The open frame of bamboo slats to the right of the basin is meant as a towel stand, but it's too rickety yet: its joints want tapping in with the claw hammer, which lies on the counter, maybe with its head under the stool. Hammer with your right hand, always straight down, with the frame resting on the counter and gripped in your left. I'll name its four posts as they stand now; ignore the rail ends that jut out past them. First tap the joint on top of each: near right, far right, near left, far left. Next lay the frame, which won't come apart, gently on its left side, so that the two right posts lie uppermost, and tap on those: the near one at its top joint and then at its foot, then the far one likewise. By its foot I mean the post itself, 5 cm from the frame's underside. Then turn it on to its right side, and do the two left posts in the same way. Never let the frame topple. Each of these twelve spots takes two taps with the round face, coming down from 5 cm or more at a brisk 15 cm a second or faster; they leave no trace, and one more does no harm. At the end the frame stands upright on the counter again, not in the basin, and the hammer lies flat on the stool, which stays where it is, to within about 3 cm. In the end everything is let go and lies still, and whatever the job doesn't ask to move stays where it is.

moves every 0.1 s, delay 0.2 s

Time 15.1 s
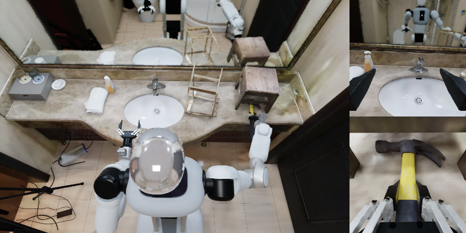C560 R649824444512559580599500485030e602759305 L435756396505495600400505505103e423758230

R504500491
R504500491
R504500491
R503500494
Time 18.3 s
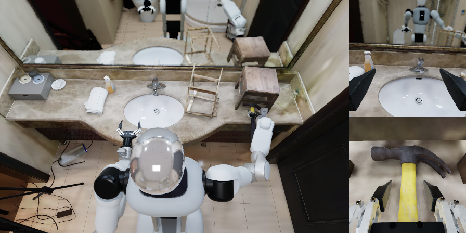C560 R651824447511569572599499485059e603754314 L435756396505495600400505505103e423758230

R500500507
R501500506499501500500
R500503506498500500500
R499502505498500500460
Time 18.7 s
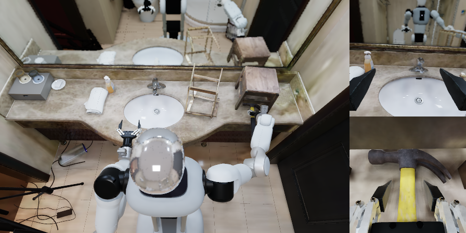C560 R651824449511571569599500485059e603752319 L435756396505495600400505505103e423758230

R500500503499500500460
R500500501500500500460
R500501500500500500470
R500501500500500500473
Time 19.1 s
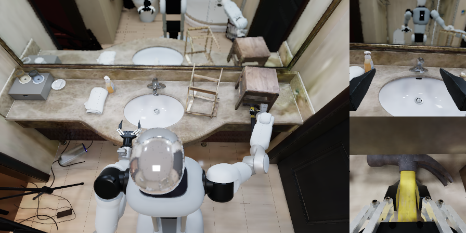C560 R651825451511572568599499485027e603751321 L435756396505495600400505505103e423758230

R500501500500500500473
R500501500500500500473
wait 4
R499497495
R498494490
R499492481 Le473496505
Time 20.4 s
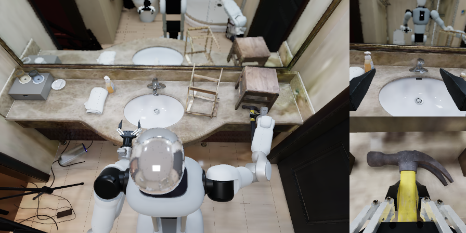C560 R649824440510573567599500485027e605754308 L435756396505495600400505505103e415757232

R504491467 L516499506502502508500e474504516
R505484469e514489461 L526498509503503511495
R505477470e517484461 L531498510503503513495
R499466482503497495490 L530498510503503512493
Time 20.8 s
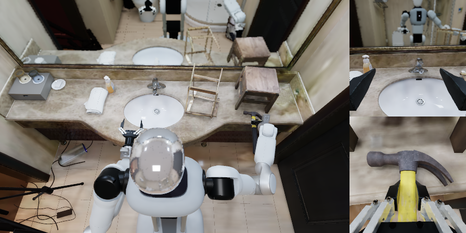C560 R649822425510573567599501484027e609754291 L443756398508493599401491508101e412760237

R491460493506495492490 L526498509503503511495
R487460499507495493490 L521499507502502509500e486509521
R486461501508495491490e509485477 L521499507502502509500e486509522
R484460504509494489490e510482477 L524498508503503511500
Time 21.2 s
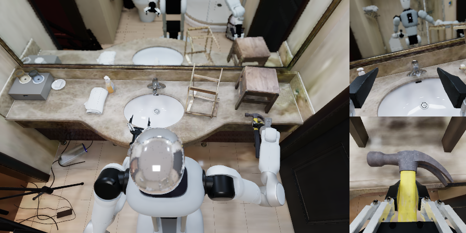C560 R646813420512569571599494489027e612750280 L453755401513492599403478511095e411765243

R482465504507493490490 L521498507503502509500
R481466504507493490490 L521498507503502510493
R482461505509493488490 L524498508503503511493
R483465506508493491490 L521498506503503509495
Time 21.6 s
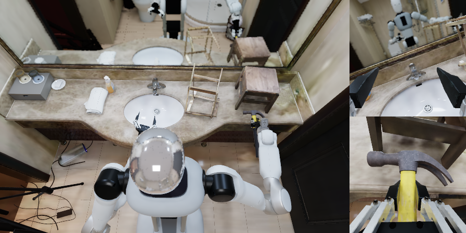C560 R640802420515560578598482495027e614746273 L463754405517491598408463513093e410769251

R482466505508493491490 L521499506503502510495
R482462506509493488490 L524499507503502511500
R483466506508494490490e505489491 L521498506502503509500
R482466506508494491490e505489492 L521498506503503509500
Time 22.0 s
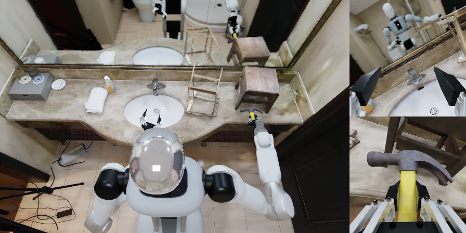C560 R633791421515550586595468502027e614744267 L473753408522491597415449514086e410773258

R480463506509493489490 L523498507504503512500
R482466506508494491490 L520500506503502510500
R482467505508494491490 L520498506503502509493
R480462506510493488490 L525499507503503511493
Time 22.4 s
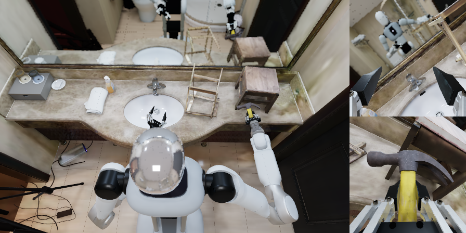C560 R625780422513539591589455506027e615740264 L483753412527491596425436515085e411777268

R482466506508494491490 L520498506503503509495
R482467505508494491490 L520498506503503510495
R480462506510493488490 L524499507504503512500
R481466506508494491490 L520498505504502509500e505504516
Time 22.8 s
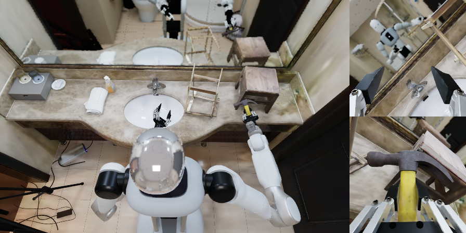C560 R619772423510529595582444508027e616738262 L492752414531493595435426516078e413779275

R482466505508494491490 L520500506503502510500e508504515
R480461505510493489490 L524500507503503512500
R482467505508494491490 L518498506503502509500
R483469505507494491490 L521498507504503510493
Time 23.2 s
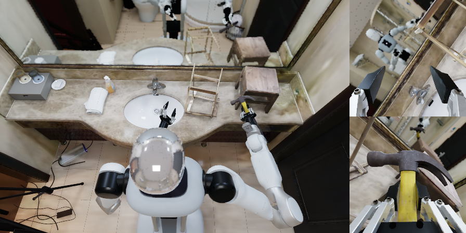C560 R611762424505518598573432509027e617736261 L502752418536495593447416516076e416781284

R480464505509493490490 L529499509504504514493e509503524
R476459505511492489490e502497502 L532498511505504515492e514503526
R477460505510493489490e503497503 L532499510505504514495
R478460505510493489490 L531500510505504515494
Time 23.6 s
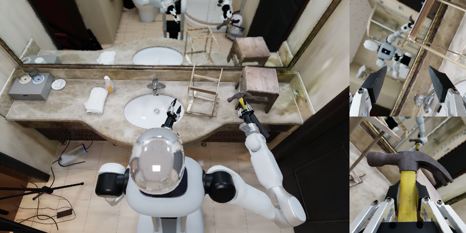C560 R604752425497508600562422509027e619733262 L513751422540498592463408514069e420782295

R477457505511492488490 L532499511504504515500
R477458505511492489490 L532499512504504515495e514497530
R477459504510493489490 L531498513505504514500e516497527
R476459504510493489490 L530501513505504513495
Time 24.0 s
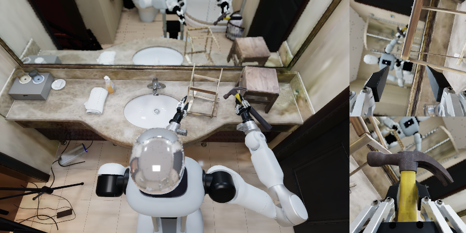C560 R596741426487498599548413504027e620731264 L527750427544503590485402511063e426782308

R477460504510493489490 L528502514505503513500
R485471503507495493490 L517503509503502508500
R487475502506496495490 L510503508502502504500
R486475502507496494490 L508504509502502504500
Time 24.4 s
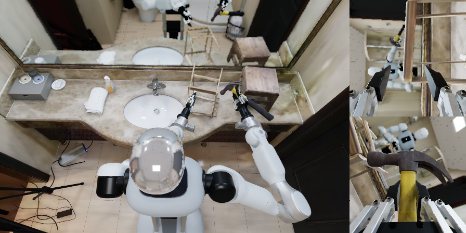C560 R589731428478491597536407499027e622728266 L539749432547506588499400508059e433780318

R486473502507496494490 L508503509502502504500
R489477501505496495490 L506504508502501503500
R491480501505497496490 L503504506
R493481501505498497490e501501504 L502504504
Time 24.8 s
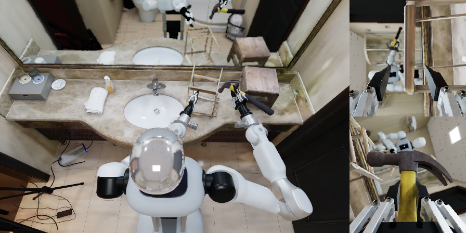C560 R584726428473487595529404496027e624726268 L542750435547508588503400507058e436778322

R494483501504498497490e500501504 L500503504e492496510
R494483501504498497490 L500502504e491495510
R494483501504498498490 L498502505
R494483501504498498490 L499503504
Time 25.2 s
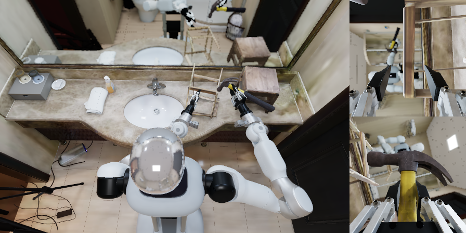C560 R582723428470486594525403493027e624726270 L544750437548508588503400507058e437778325

R495485500503499498490 L499503503
R497488500503499499490 L498502501
R498489500 L497503501
R498489500 L497502500
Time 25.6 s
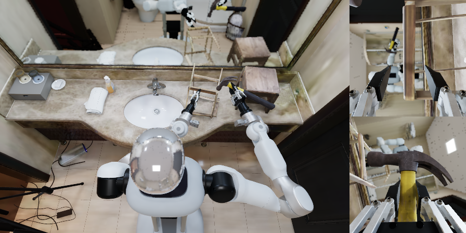C560 R581721429468485594524403492027e624725270 L544750438548508588503400507058e437777326

R498489500 L497502500
R498489500 L497503500
R499491500 L498502500
R499495499
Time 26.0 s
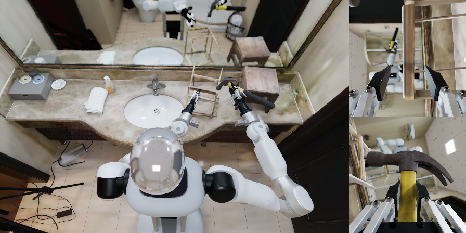C560 R581720429468484593523403491027e625725271 L544750438548507588503400506058e436777326

R499497499
hold
hold
hold
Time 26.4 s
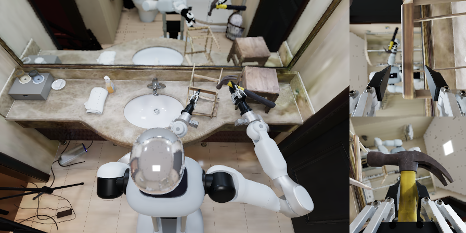C560 R581718429468483593523403490027e625725271 L544751438548507588504400506058e436777326

L503500505500498500500
L507501510500496500500
L511502515501495500500
L513504520501494500500
L512505522500494500500
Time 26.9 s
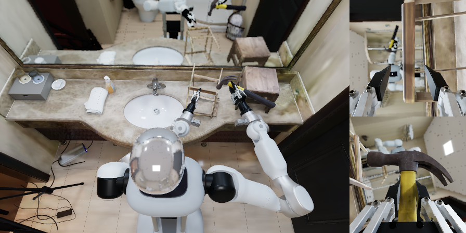C560 R581718429467483593523403490027e625725271 L546750441544506590503400505058e440776329

L509504520500496501500
L504502515
L504501511500498500500
L504502511
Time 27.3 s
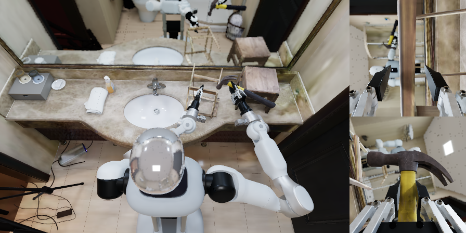C560 R581718429467483593523403490027e625725271 L550751449539506592504400504058e445772336

L503500507
L500500503500499501460
L500500500500499500460
L499500500500499500460
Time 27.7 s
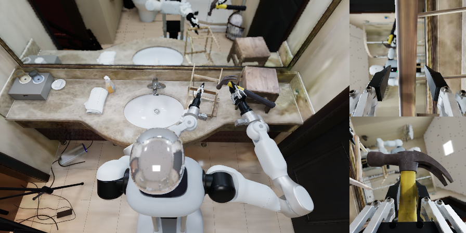C560 R581718429467483593523403490027e625725271 L551752452538506592503400505047e445769340

L500501500500500500472
L500502500500500500480
L499502500500500500480
L499501500500500500480
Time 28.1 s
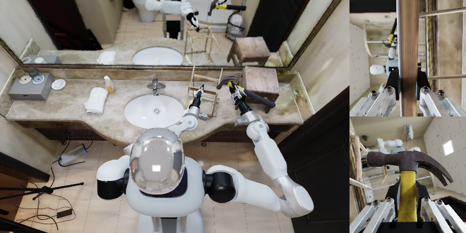C560 R581718429467483593523403490027e625725271 L551751452537505593503400504021e445769341

L500497500
L500492500
L500491499500505500490
L501490497500510500490
L500491497501512500490
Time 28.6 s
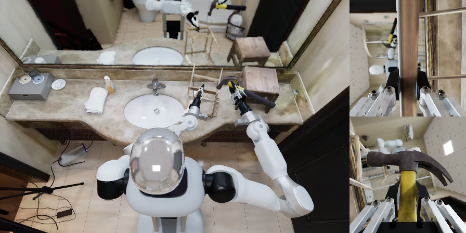C560 R581718429467483593523403490027e625725271 L552751451540507591504400505021e443768341

L502492496502513499490e481501499
L501493498501509499490e485500499
L499494499501506499490
L501493498501504499490
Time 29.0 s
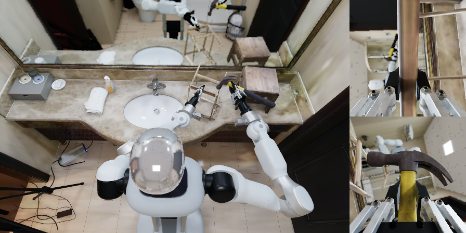C560 R581718429467483593523403490027e625725271 L552751450555507584505400505021e436768341

L499493500
L500493500
L500493500
L500493500
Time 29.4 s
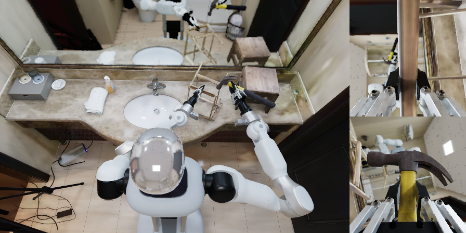C560 R581718429467483593523403490027e625725271 L552751449557507582505400505021e434768342

L500494501
L500495501
L500496501
L500497500
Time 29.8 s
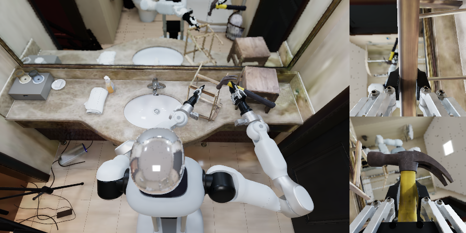C560 R581718429467483593523403490027e625725271 L552750449558507582505400505021e434768342

L500498500
hold
hold
hold
